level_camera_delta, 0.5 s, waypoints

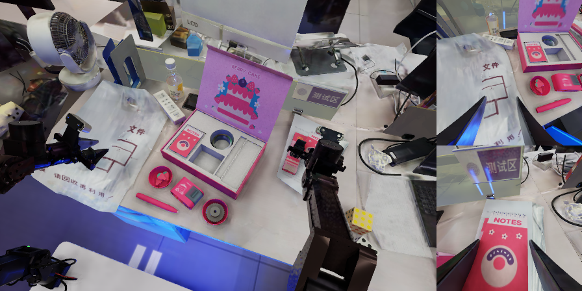R 320 648 384, 33 55 77, 90 5 -43, 78. L -364 585 357, 47 64 60, 79 0 -61, 47. Camera 756, 0 85 52, 100 0 0

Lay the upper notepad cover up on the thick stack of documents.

R547508534500499501483 L500500500500500500501
